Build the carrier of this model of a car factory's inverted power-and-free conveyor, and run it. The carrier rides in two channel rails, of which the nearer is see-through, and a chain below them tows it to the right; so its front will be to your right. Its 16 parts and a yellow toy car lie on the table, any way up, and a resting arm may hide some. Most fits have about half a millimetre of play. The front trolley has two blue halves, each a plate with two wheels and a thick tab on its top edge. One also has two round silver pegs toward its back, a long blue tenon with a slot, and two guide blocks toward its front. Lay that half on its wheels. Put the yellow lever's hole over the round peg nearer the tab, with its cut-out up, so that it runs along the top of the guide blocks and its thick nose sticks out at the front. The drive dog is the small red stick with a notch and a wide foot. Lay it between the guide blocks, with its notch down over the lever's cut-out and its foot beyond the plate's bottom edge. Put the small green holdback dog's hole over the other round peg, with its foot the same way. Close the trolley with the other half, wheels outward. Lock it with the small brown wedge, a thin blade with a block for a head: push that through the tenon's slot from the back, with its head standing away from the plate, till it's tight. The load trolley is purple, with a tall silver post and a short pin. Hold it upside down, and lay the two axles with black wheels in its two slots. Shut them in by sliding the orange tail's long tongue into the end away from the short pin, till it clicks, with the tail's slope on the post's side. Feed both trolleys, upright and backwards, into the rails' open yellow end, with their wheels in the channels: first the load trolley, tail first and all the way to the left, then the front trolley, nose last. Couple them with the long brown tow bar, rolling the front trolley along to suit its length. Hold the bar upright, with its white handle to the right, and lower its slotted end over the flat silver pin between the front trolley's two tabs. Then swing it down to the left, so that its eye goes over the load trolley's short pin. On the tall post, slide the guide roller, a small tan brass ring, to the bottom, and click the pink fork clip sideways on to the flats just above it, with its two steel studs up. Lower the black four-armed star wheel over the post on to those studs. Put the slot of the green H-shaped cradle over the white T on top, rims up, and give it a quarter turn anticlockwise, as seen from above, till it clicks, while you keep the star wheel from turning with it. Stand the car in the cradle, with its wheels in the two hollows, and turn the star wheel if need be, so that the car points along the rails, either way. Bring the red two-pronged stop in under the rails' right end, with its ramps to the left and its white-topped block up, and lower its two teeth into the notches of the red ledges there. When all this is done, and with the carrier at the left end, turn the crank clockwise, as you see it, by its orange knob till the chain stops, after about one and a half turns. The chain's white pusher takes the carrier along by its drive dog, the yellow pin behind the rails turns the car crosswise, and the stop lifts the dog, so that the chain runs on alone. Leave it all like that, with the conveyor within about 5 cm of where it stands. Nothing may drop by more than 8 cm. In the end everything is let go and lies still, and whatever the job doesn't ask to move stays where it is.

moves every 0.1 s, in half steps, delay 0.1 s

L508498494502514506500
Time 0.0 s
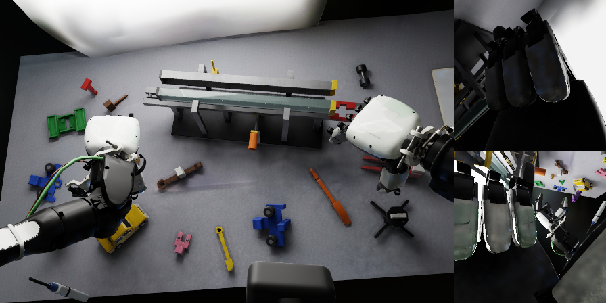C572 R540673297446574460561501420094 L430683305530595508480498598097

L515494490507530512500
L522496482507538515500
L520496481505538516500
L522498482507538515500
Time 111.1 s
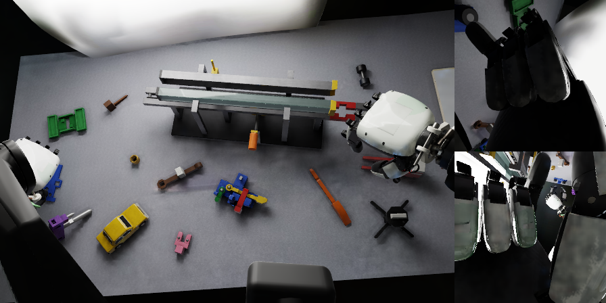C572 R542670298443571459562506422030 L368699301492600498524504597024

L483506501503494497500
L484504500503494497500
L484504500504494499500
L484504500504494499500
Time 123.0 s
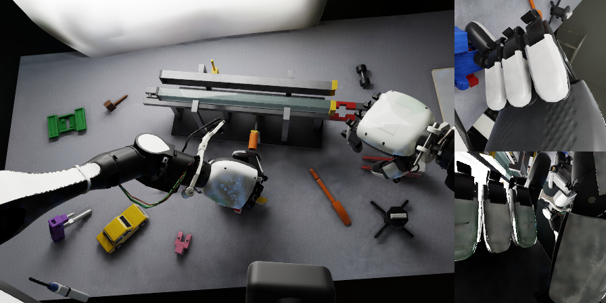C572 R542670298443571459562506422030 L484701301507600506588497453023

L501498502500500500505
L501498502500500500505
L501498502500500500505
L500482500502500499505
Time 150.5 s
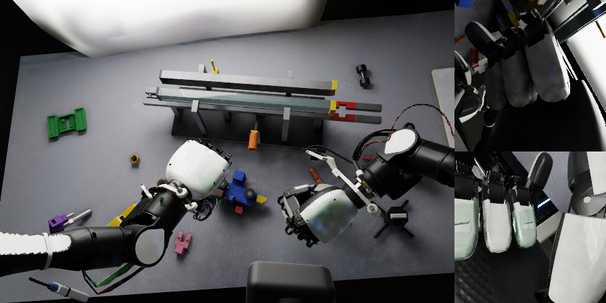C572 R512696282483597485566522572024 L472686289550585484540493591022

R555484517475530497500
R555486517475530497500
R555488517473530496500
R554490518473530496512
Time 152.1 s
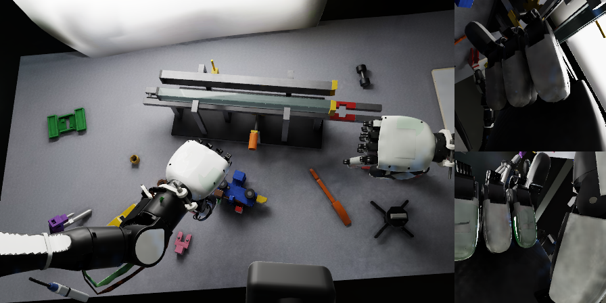C572 R547688299452566443587539472032 L472686289550585484540493591022

R544508531472530497500
R546510535472530497500
R548510533473528496500
R547512536475528495500
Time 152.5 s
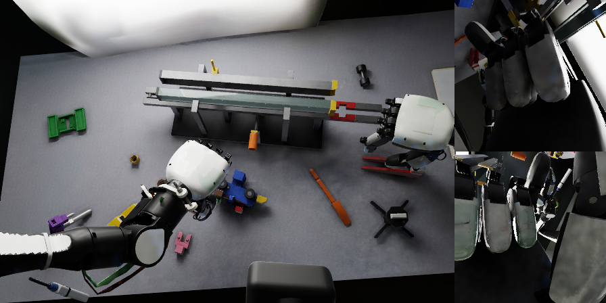C572 R555688305440554442579531447032 L472686289550585484540493591022

R547512539473530496500
R547512542475530497500
R547514542475530497500
R544514541476528496500
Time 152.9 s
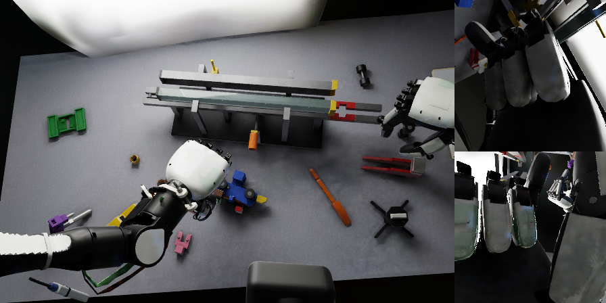C572 R563689313428543446566518427032 L472686289550585484540493591023

R537512539482524497500
R529510533486518499500
R521510526489514499500
R518510522490510498500
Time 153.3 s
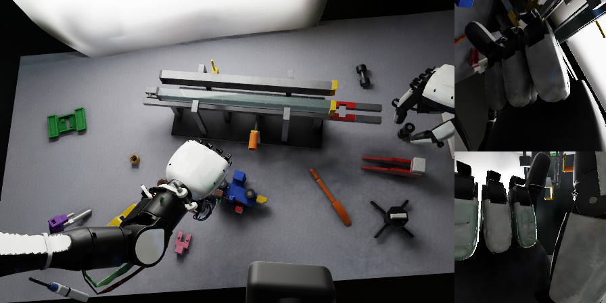C572 R570691319421538451555508417032 L472686289550585484540493591023

R513510516490508498500
R510508515494508499500
R509506514494506499500
R509506511494506499500
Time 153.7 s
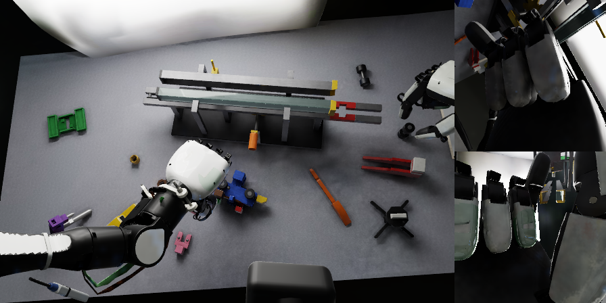C572 R572692321419535453551503414032 L472686289550585484540493591023

R510506512496506498500
R509506511494506499500
R504504507
R501504504
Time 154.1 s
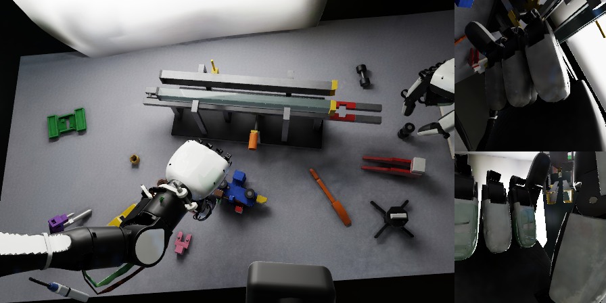C572 R574693323418535455548500412032 L472686289550585484540493591023

hold
hold
hold
hold
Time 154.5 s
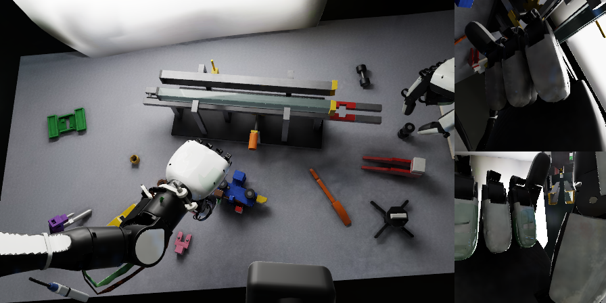C572 R574693323417534455547500412032 L472686289550585484540493591023

R497524497
R496548495500496500500
R494554492
R492550491
R494534492
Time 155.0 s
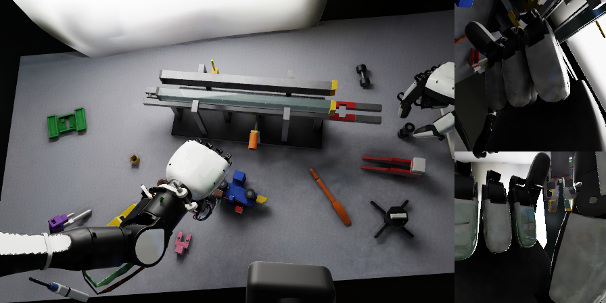C572 R573700323418534454549500413032 L472686289550585484540493591023

R497522497
R499512498500500500466
R500506500500502500466
R502502499500500500478
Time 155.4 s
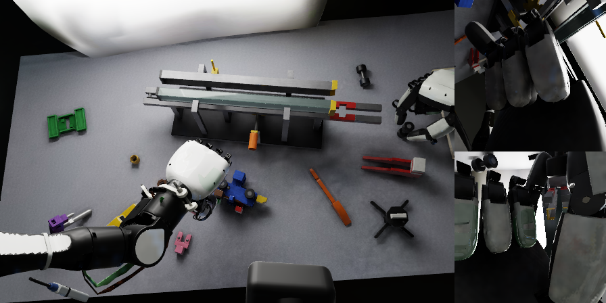C572 R572703322418534454549500413020 L472686289550585484540493591023

R502500499500500500483
R502500499502500499483
R502500499500500500483
R500488500
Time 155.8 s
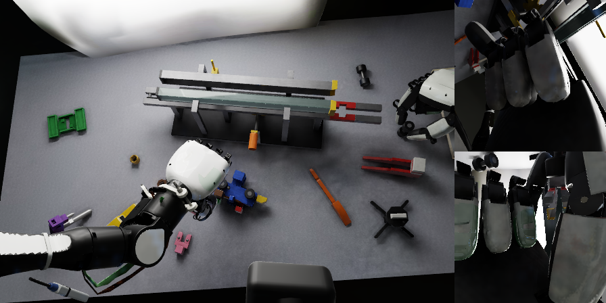C572 R573703322418534454549500413020 L472686289550585484540493591023

R501476502
R503450503
R501430504
R504444507
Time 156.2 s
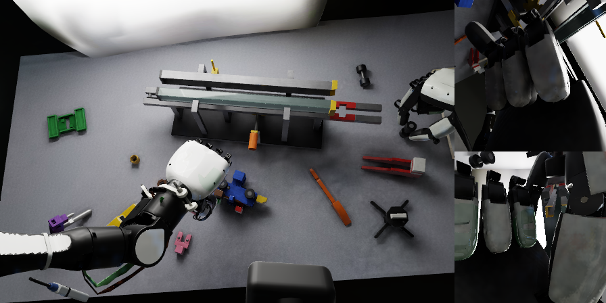C572 R572697321419534453550498413020 L472686289550585484540493591023

R505468509
R504488505
hold
hold
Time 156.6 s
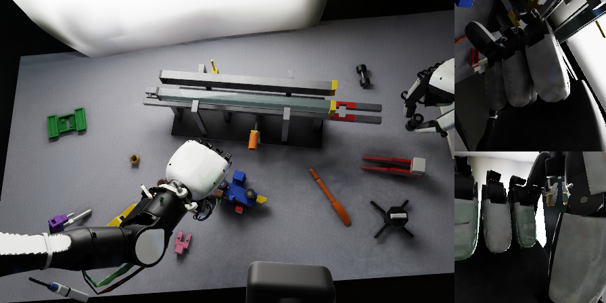C572 R573693322418534454549499413020 L472686289550585484540493591023

hold
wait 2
R489498486510494497490
R478496469521486494490
R465492454525480495490
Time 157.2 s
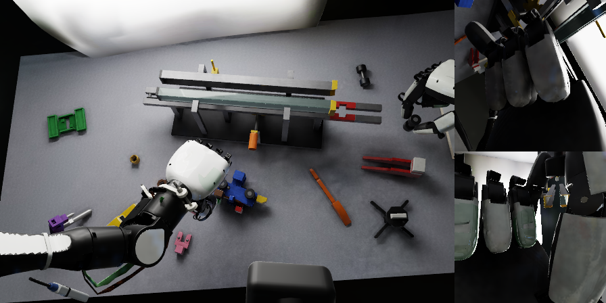C572 R571693321421540454553506415020 L472686289550585484540493591023

R464492449526476494490
R461490449526476494490
R462490451528478493490
R460492450528478493490
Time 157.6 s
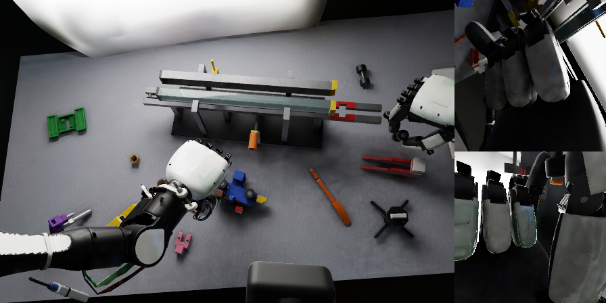C572 R564693313432556452567519428020 L472686289550585484540493591023

R461496449525476493490
R460496450526476494490
R461496455528476493490
R459498453526476494490
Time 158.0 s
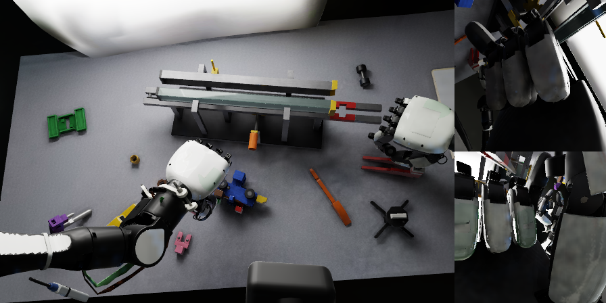C572 R557693305444570455579528445020 L472686289550585484540493591023

R461500455528478493490
R460502458528478493490
R459502456525476493490
R460504458525476493490
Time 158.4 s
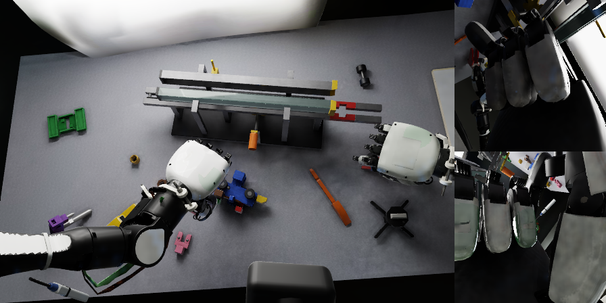C572 R549694298456582464588532466020 L472686289550585484540493591023

R463506461526478491490
R460510460526478491490
R457512457526478494490
R456512459526476494490
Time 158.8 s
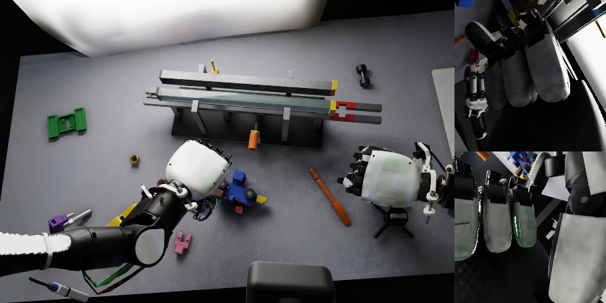C572 R542695292467592478594531487020 L472686289550585484540493591023

R459512459525476493490
R457512463526478494490
R456510469528478493490
R455512467528478493490
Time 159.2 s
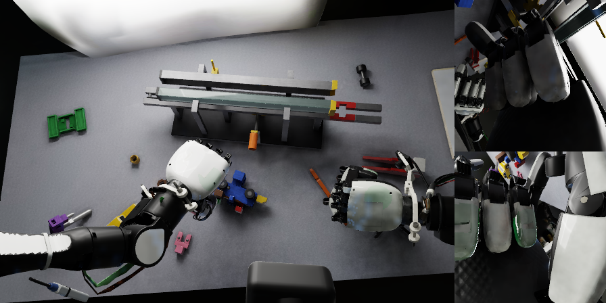C572 R535697286476597493596525509020 L472686289550585484540493591023

R455512467528478493490
R457514466525478493490
R458516467526476491490
R458516470528476493490
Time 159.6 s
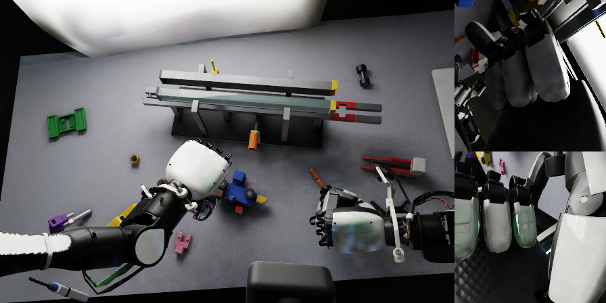C572 R528699281482598510595514529020 L472686289550585484540493591023

R459516472528478493490
R457520473528478493490
R459520474526478491490
R471514480515486496490
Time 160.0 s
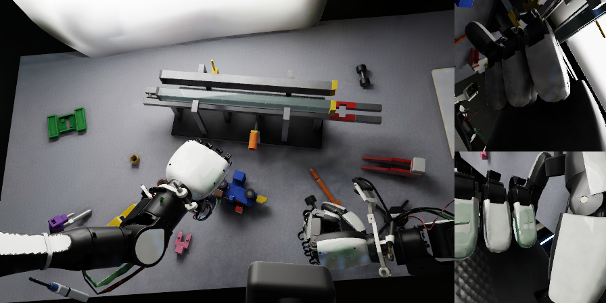C572 R520703276485595529589499547020 L472686289550585484540493591023

R487518490
R497522497
R504526502499502498490
R506524501
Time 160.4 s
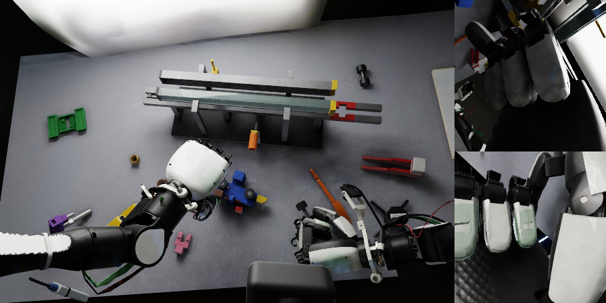C572 R519705276485594530588499547020 L472686289550585484540493591023

R502516499
R500514497
R502514499
R502516499
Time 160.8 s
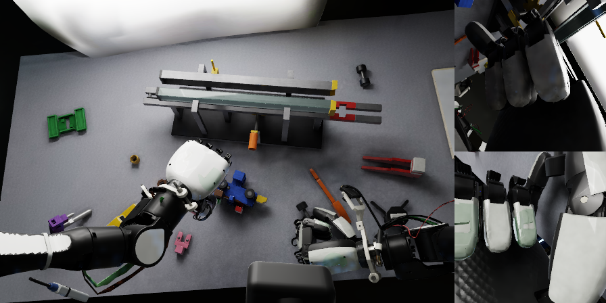C572 R519708276485594530588499547020 L472686289550585484540493591023

R502514499
R500514497
R500508497
R502506499
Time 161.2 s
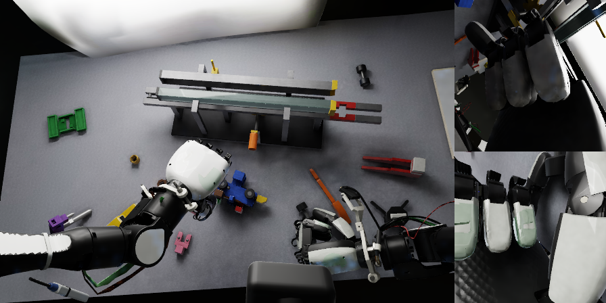C572 R519709276485594530588499548020 L472686289550585484540493591023

hold
hold
R502504499
R502504499
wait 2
R500498500500500500518
R500494500499500498518
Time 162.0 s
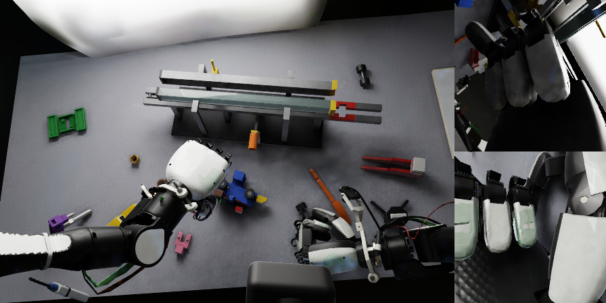C572 R519709276484594531588499548020 L472686289550585484540493591023

R500484500499500498514
R501476502502500499509
R503448503504500499507
R500422503503498500506
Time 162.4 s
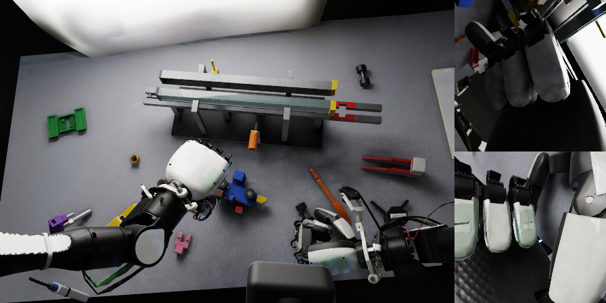C572 R519707275486595529588498547028 L472686289550585484540493591023

R499436506503498503505
R502464512
R504488507
R500492503
